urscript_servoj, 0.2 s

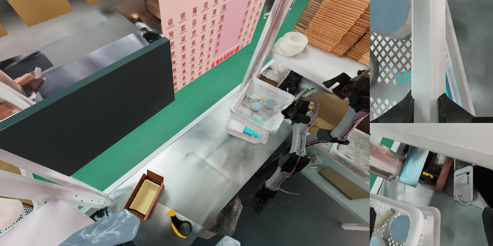R joints -57 74 139 -87 -1 27, 130 -394 498, 52 -77 -38, -83 -35 -43, 87. L joints -64 111 121 -47 0 28, 237 -232 297, 34 -72 -60, -92 -12 -37, 12. Camera 255 707 1260, 36 -36 -86, -71 -70 -1
servoj([-0.9946, 1.2909, 2.4246, -1.5236, -0.0195, 0.4731]) # right
rq_move(0) # right
servoj([-1.1257, 1.9289, 2.1072, -0.8246, 0.0015, 0.4857]) # left
rq_move(220) # left

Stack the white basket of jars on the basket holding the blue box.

servoj([-1.1810, 2.0942, 2.3198, -0.8728, -0.2789, 0.3742]) # left
rq_move(255) # left
